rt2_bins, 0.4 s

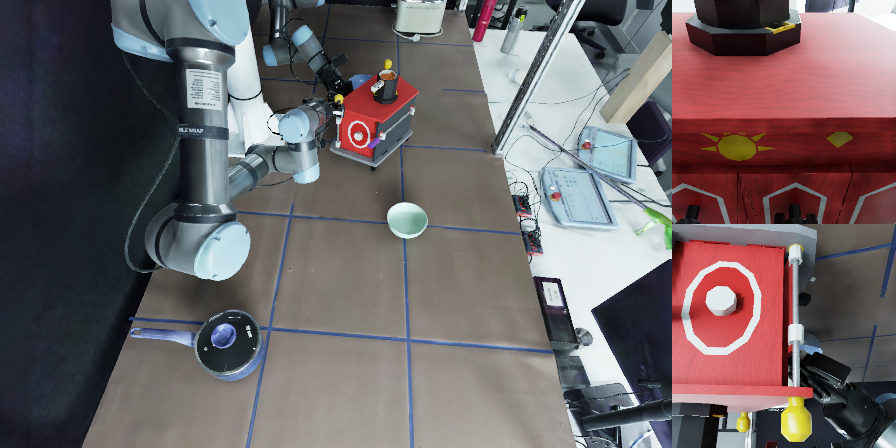R 328 -146 294, 26 88 -39, -96 28 0, 39. L 387 10 159, 63 -48 -61, -61 -79 0, 16. Camera 404 -1125 1024, -3 57 -82, 100 7 1

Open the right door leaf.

0 128 128 128 128 128 128 141 116 135 128 129 128 102 255
